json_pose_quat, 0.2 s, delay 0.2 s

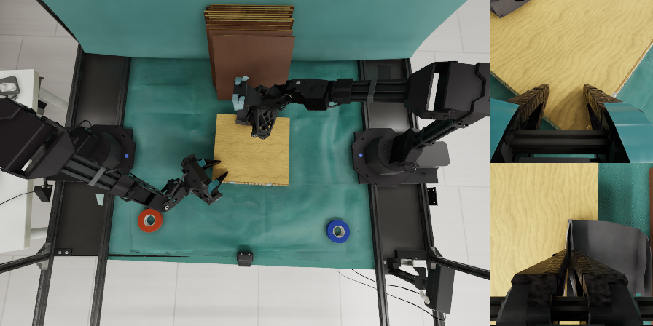R 98 -11 83, -5 46 -89, 99 -5 -9, 3. L -52 72 75, 51 -71 -47, -81 -58 -1, 37. Camera -162 16 794, 17 -2 -98, 0 -100 2
{"right": {"position": [0.098, -0.011, 0.083], "rotation": [0.193, -0.712, -0.660, -0.141], "gripper": 0.003}, "left": {"position": [-0.052, 0.072, 0.075], "rotation": [0.232, 0.763, -0.394, 0.457], "gripper": 0.037}}

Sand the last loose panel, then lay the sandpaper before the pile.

{"right": {"position": [0.097, 0.062, 0.083], "rotation": [0.193, -0.707, -0.666, -0.140], "gripper": 0.000}, "left": {"position": [-0.053, 0.073, 0.068], "rotation": [0.225, 0.768, -0.399, 0.448], "gripper": 0.038}}
